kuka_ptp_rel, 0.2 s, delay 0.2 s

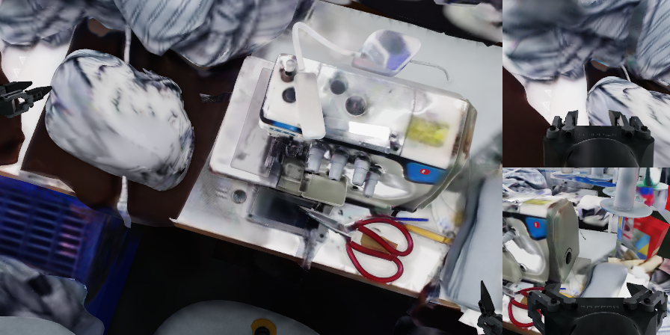R joints -120 73 71 136 20 -31 -38, 309 -327 187, 80 25 -55, 29 -96 0, 102. L joints 107 -28 -50 -77 -68 23 33, 421 551 43, 70 -30 -65, -6 -93 36, 50. Camera 120 33 1145, 24 8 -97, 30 -95 0

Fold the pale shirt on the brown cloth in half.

L: PTP_REL {A1 0.95, A2 1.11, A3 0.68, A4 -0.16, A5 -1.75, A6 -1.11, A7 -0.52}
L: GRIP(49.8)
